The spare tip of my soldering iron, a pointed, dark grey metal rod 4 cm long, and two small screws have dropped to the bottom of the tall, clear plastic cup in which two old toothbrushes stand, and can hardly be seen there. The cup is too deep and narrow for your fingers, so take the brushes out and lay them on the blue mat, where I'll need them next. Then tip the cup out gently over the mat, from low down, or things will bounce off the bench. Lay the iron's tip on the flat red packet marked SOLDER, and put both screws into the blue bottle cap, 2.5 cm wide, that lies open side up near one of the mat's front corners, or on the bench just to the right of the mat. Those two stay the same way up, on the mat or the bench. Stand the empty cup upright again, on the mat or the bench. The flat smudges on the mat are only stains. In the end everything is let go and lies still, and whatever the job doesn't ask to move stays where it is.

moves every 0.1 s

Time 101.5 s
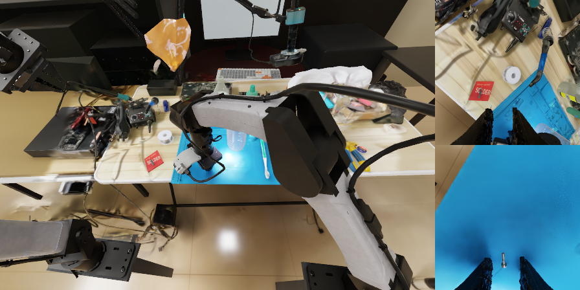C551 R482630328501600501441500581022 L407554336504587549557458570017

R499502498499499501494
R500502497499500500488
R501502497499500500490
R502502497499500500492
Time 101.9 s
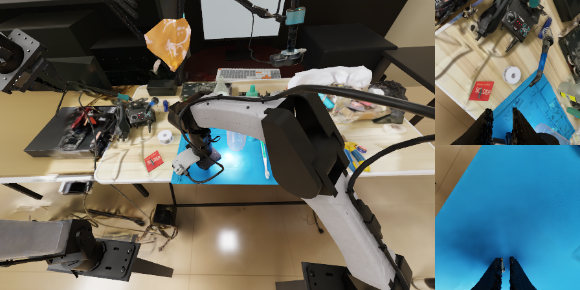C551 R481630327501600501440500580008 L407554336504587549557458570017

R503502499499501500494
R504502500499501500495
R504502501
R503502501
R503502501
R503486501500501500504
R503470501
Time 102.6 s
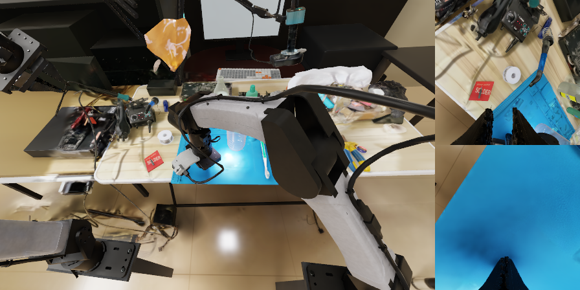C551 R481630327501600500439501580002 L407554336504587549557458570017

R503470501
R503471502
R503476504
R503479505
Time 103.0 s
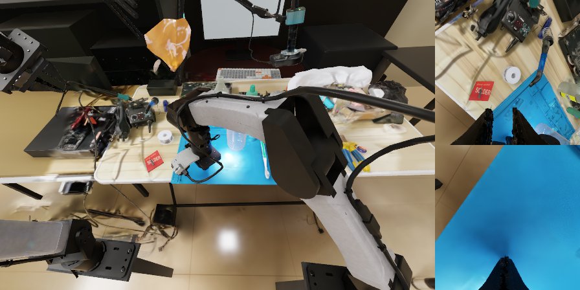C551 R481628326502600498439503579002 L407554336504587549557458570017

R502479506503502502500
R501479507503502502500
R501480507503502502500
R501482507503501502500
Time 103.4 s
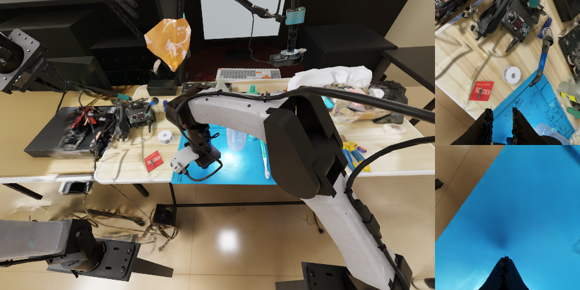C551 R481626326502600498439503579002 L407554336504587549557458570017

R502486505503501501500
R502489504
R501489504503501501500
R500489505503501502500
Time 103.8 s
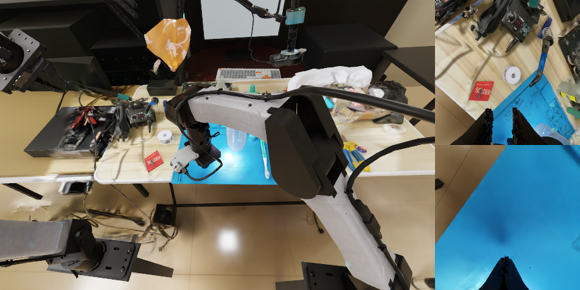C551 R481625326502600498439503579002 L407554336504587549557458570017

R500491505503501502500
R501495504
R501500503
R502504503
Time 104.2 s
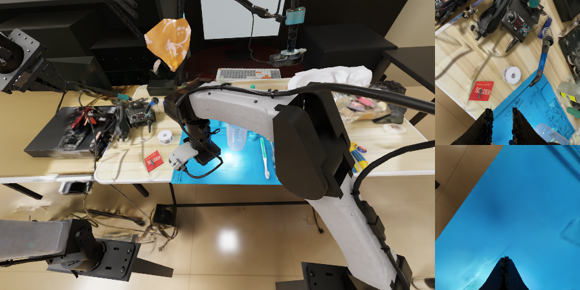C551 R481622326500600500439500579002 L407554336504587549557458570017

R502505502
R501505502
R501505501
R500505500
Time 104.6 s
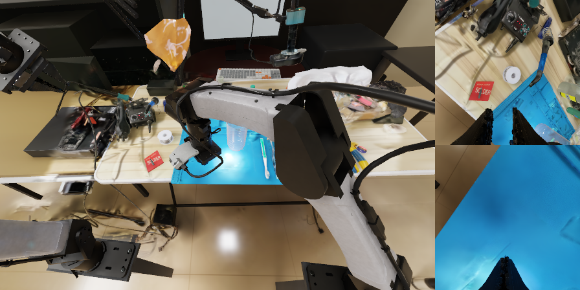C551 R481622326500600500440500580002 L407554336504587549557458570017

R500505500
R499504501
R499502501
R499502501
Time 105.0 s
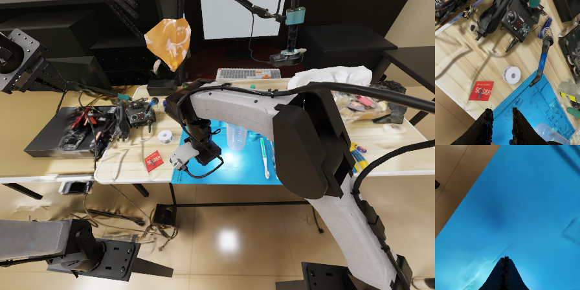C551 R481622326500600500440500580002 L407554336504587549557458570017

R499502501
hold
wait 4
R513495502501501500500
R527489503502502500500
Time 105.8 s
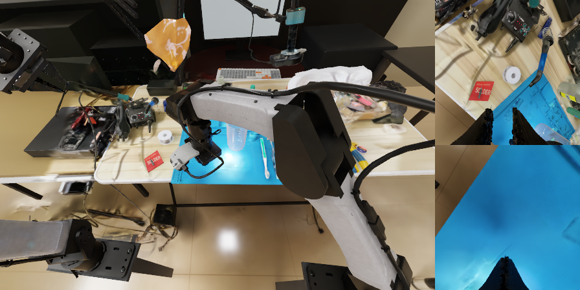C551 R483623326501600499440501580002 L407554336504587549557458570017

R531485504502502500500
R533474507505502502500
R531468509506501503500
R533471504505500502500
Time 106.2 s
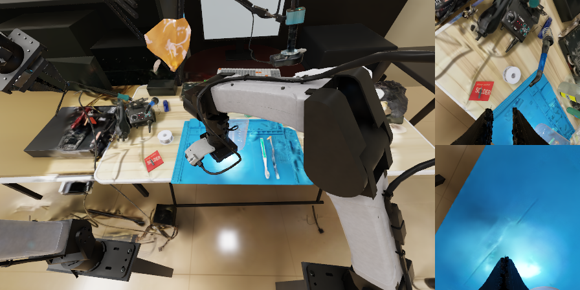C551 R494619328502600501445500584002 L407554336504587549557458570017

R536474505505500502500
R539477504505500501500
R539479504505500501500
R539480506505500501500
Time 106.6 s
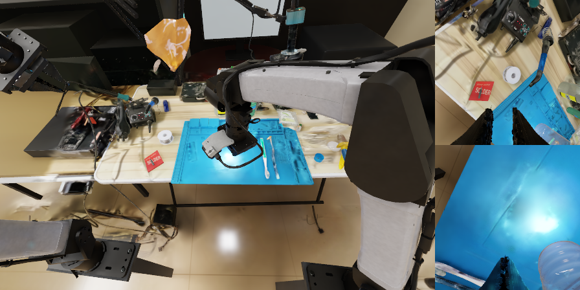C551 R507613329502600504449498586002 L407554336504587549557458570017

R540482506506499502500
R541484505506499501500
R542487505506499501500
R541488506506499501500
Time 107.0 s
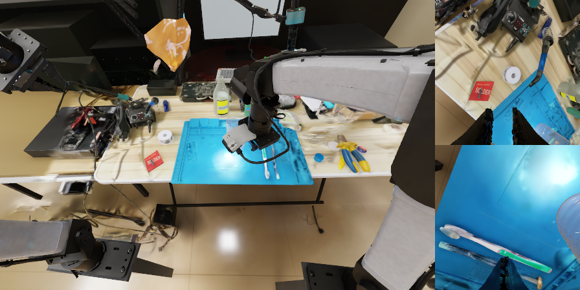C551 R521610330501600507453494588002 L407554336504587549557458570017

R542491506506499501500
R542494507506499501500
R542496507506499501500
R541498508507499501500
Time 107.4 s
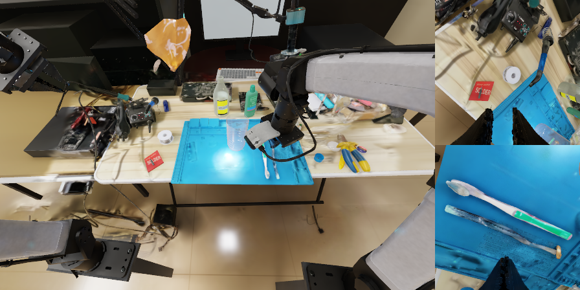C551 R536609332502599510458491590002 L407554336504587549557458570017

R541500508507499501500
R540502508507499501500
R540504509507499501500
R525501507506497501500
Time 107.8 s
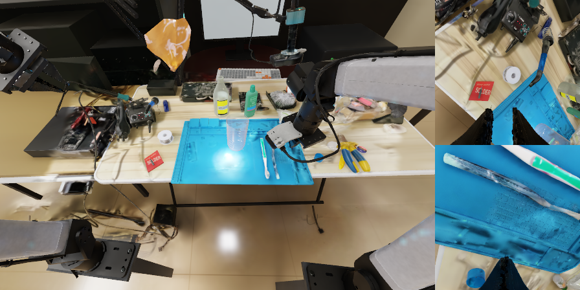C551 R551612333503599513463488592002 L407554336504587549557458570017

R524503507506497501500
R526506507507497501500
R534509507507499501500
R526505507506499501500
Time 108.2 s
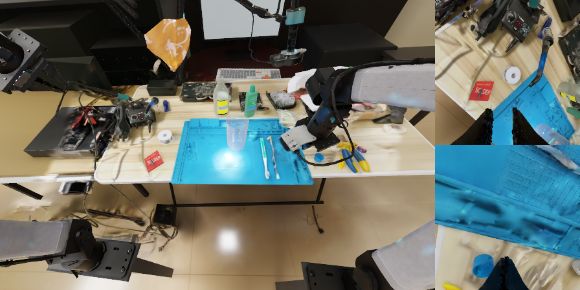C551 R561615334504599515465487593002 L407554336504587549557458570017

R523505508506498502500
R522507508507497502500
R524510506506498502500
R523509505505498502500
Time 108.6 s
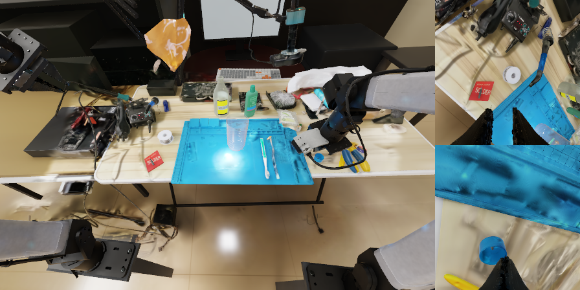C551 R572619334506598518469485594002 L407554336504587549557458570017

R510503507505496503500
R504505505504496503500
R501509501502497504500
R502511498500498504500
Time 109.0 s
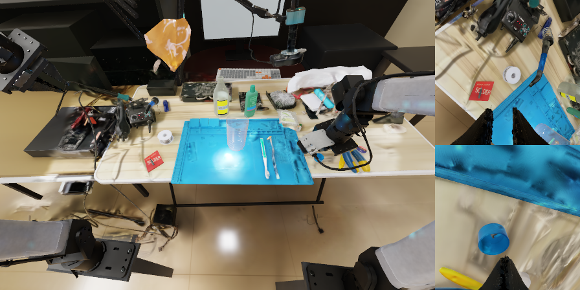C551 R576620335506598520470482594002 L407554336504587549557458570017

R502511498500498503500
R500511499500498503500
R499513498499498503500
R500513498499498504500
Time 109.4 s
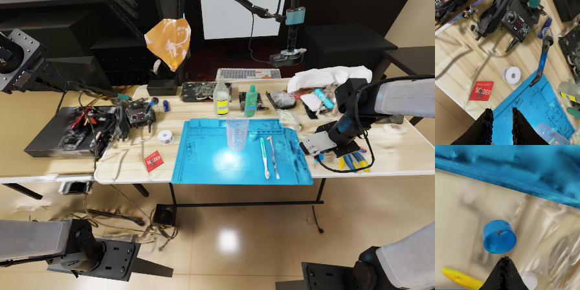C551 R578622334507598521471482594002 L407554336504587549557458570017

R501514498498499504500
R499514497498498504500
R496513498498497504500
R494511498498497504500
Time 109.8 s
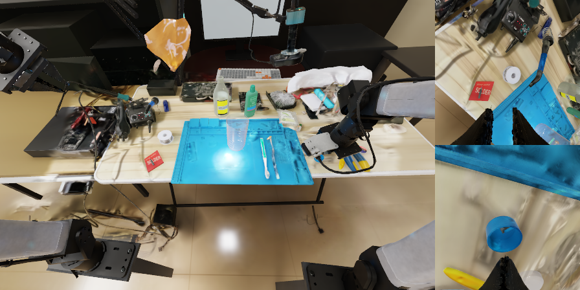C551 R580623334507598520473482595002 L407554336504587549557458570017

R494509499499497504500
R494509499499497503500
R494509499499497503500
R495508498498497503500
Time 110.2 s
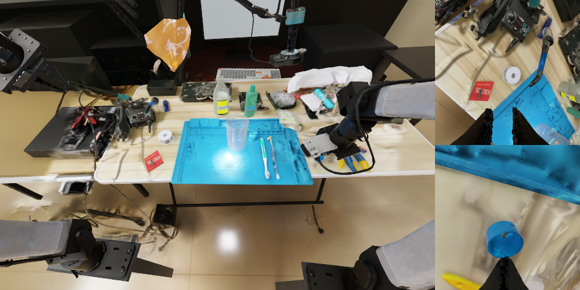C551 R579624334505598520472482594002 L407554336504587549557458570017

R496505499499498502500
R498502500
hold
hold
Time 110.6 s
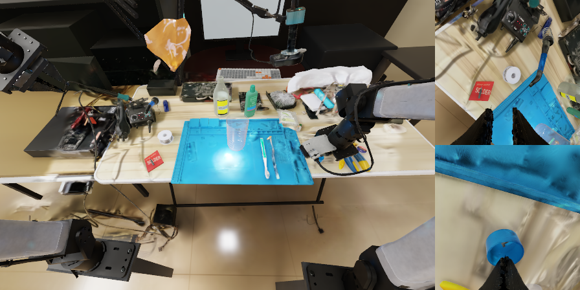C551 R578625334503598519470482594002 L407554336504587549557458570017

hold
hold
R500500499500500500514
R500500499500500500509
R500500499500500500505
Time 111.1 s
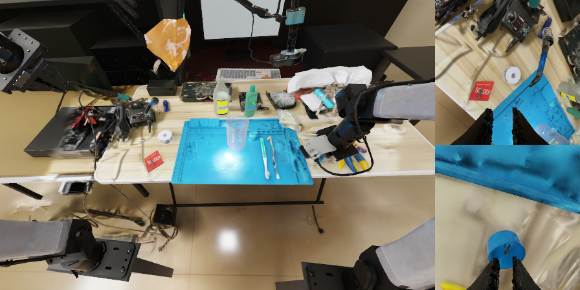C551 R578626334503598519470483594012 L407554336504587549557458570017

hold
hold
hold
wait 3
R499483490498500500529
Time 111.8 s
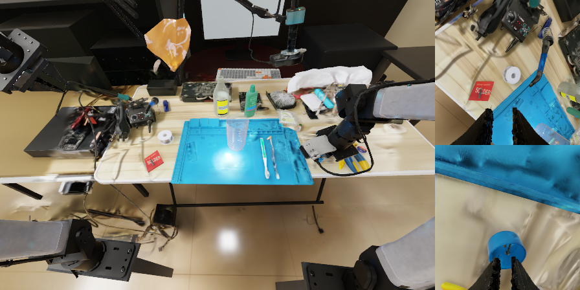C551 R578626333503598519470483594012 L407554336504587549557458570017

R497468479495500501529
R497449479499500500515
R497432484503500500500
R498444491504500499500
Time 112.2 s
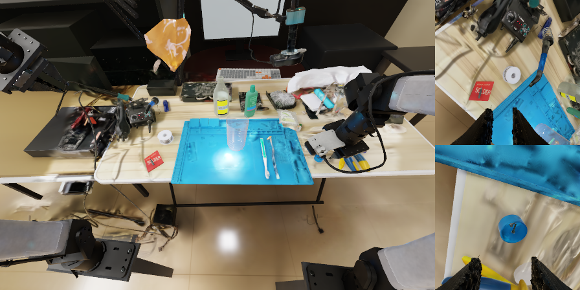C551 R578614330503598521470481594040 L407554336504587549557458570017

R499466492
R499487490497500500500
R499493491496500500500
R499492494
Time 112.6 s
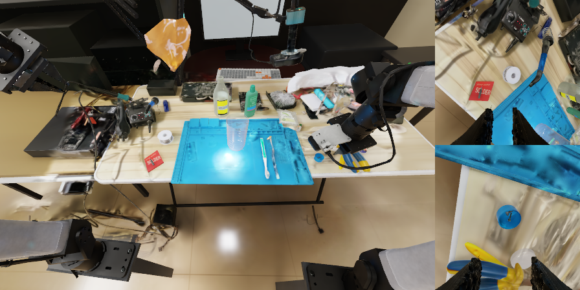C551 R578610329503598521470481594040 L407554336504587549557458570017

R500492495
R500492498
R500493499
R500495500
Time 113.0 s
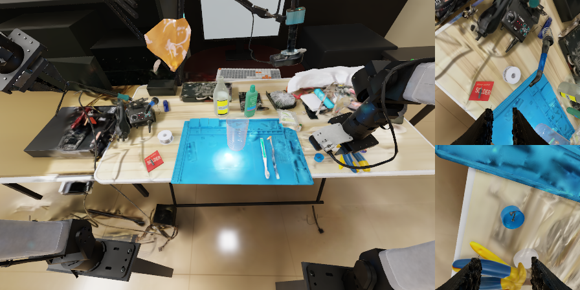C551 R578609328503598519470482594040 L407554336504587549557458570017

R501496500
R501497501
R501497501
R501497501
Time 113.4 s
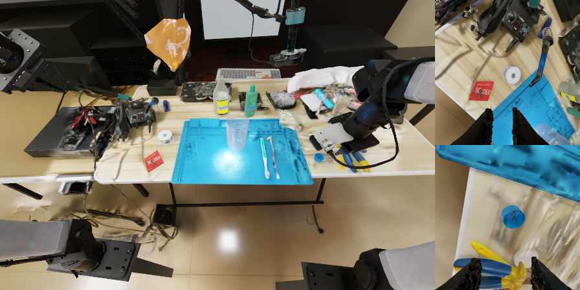C551 R577608328503598519470482594040 L407554336504587549557458570017

hold
hold
hold
hold
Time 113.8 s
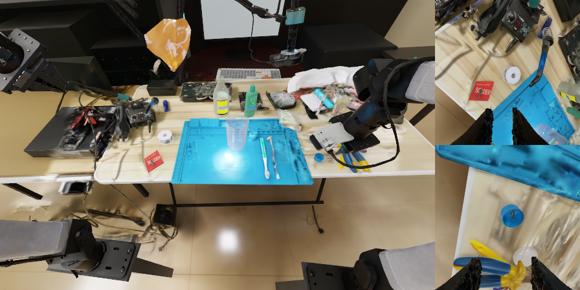C551 R577608328503598520470482594040 L407554336504587549557458570017

hold
hold
hold
hold
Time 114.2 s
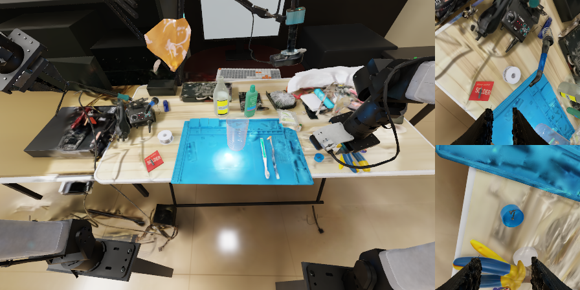C551 R577608328503598520470482594040 L407554336504587549557458570017

hold
hold
hold
hold
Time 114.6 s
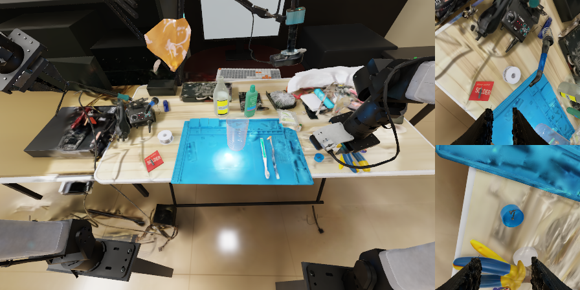C551 R577608328503598520470482594040 L407554336504587549557458570017

done
